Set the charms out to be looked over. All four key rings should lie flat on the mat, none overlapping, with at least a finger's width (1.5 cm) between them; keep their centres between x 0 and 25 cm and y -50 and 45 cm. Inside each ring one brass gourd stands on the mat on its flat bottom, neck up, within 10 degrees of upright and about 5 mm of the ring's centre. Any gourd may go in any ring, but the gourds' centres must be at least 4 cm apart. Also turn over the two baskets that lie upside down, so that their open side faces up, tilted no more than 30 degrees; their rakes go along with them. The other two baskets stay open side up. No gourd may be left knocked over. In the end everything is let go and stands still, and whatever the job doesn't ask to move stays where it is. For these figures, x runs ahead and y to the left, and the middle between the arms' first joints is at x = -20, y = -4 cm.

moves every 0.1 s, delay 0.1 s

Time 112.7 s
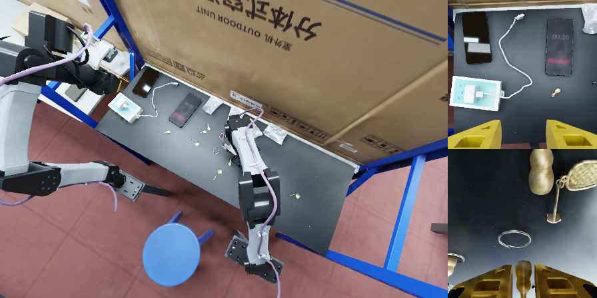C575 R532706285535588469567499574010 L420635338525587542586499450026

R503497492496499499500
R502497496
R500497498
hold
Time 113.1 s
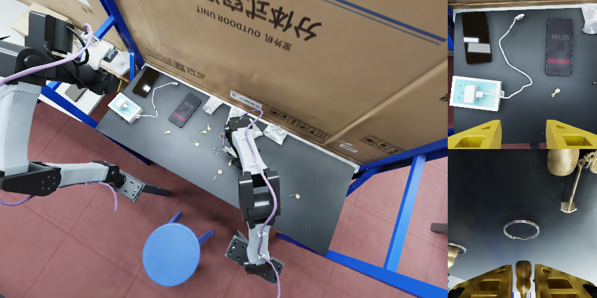C575 R533705283537587466566501575010 L420635338525587542586499450026

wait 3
R499502501
R498505502
R498508502501500500500
R498511502
R498511503
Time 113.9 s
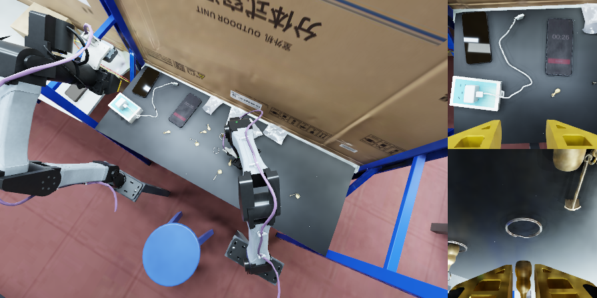C575 R533705282537586465566502575010 L420635338525587542586499450026

R498512505
R497513507503500500500
R497514507503500500500
R497515507503500500500
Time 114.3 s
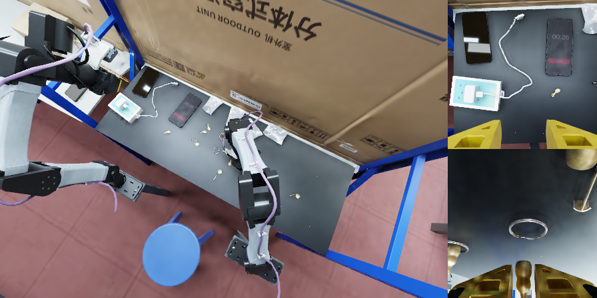C575 R533706281537585464566503575010 L420635338525587542586499450026

R497514507504500500500
R497514508504500500500
R497513508504500500500
R497512509504500500500
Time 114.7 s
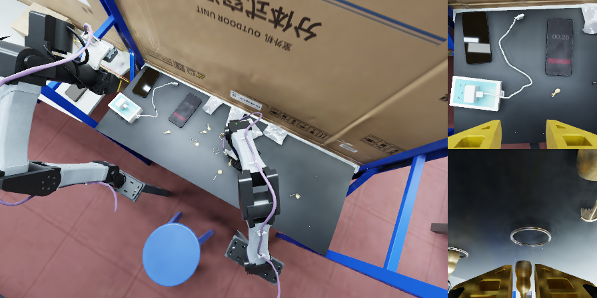C575 R533708281537585464566503575010 L420635338525587542586499450026

R497511509504500500500
R497510508504500500500
R497510508504500500500
R497509508504500500500
